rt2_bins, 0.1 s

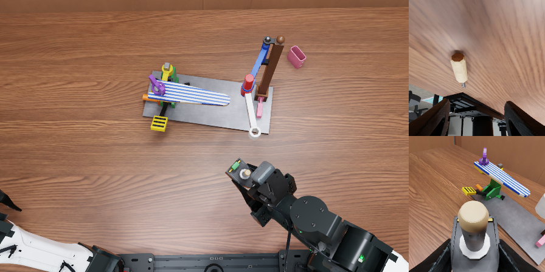R 177 -55 223, 68 63 -38, 70 -71 8, 40. L 120 489 72, -24 -44 -87, 87 -50 2, 50. Camera 27 32 912, 33 -1 -95, -2 -100 0

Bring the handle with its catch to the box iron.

0 125 121 128 128 135 117 255 126 132 126 128 128 128 117
